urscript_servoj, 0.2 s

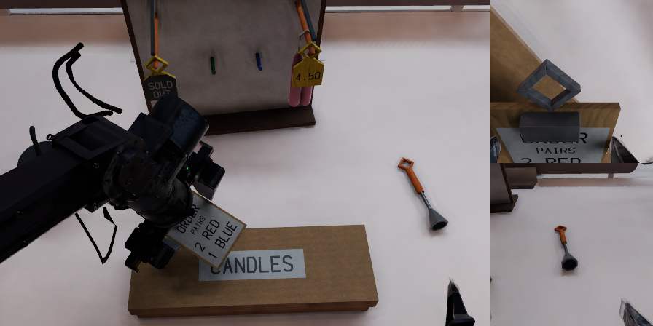R joints -2 2 1 -10 -4 1, 240 -293 115, 97 6 -25, 6 -100 -3, 89. L joints -34 99 83 -55 0 -92, 329 83 127, 24 -18 -95, 80 -51 30, 72. Camera 4 -1 721, 58 2 -82, 2 -100 -1
servoj([-0.0328, 0.0362, 0.0167, -0.1771, -0.0718, 0.0132]) # right
rq_move(0) # right
servoj([-0.5898, 1.7362, 1.4484, -0.9592, 0.0038, -1.5984]) # left
rq_move(51) # left

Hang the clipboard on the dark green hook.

servoj([-0.6215, 1.7173, 1.4021, -0.7520, -0.1674, -1.3498]) # left
rq_move(168) # left
